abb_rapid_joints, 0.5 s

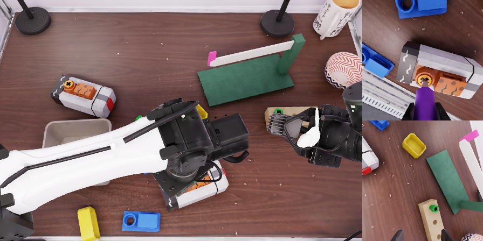R joints 38 59 53 -44 -1 -46, 228 -221 210, 50 40 -77, 86 -22 45, 41. L joints -70 128 121 -84 0 -107, 148 -3 130, -1 1 -100, 61 -80 -1, 22. Camera 3 0 723, 43 0 -90, 0 -100 0
T_ROB_R: MoveAbsJ [37.8,59.3,53.4,-43.8,-0.7,-45.5], vmax, fine, tool0;
T_ROB_R: g_MoveTo 40.7;
T_ROB_L: MoveAbsJ [-70.1,127.9,121.4,-83.8,0.0,-107.1], vmax, fine, tool0;
T_ROB_L: g_MoveTo 21.7;

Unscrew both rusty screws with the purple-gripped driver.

T_ROB_R: g_MoveTo 40.9;
T_ROB_L: MoveAbsJ [-69.9,124.9,120.7,-83.7,0.2,-106.9], vmax, fine, tool0;
T_ROB_L: g_MoveTo 0.0;
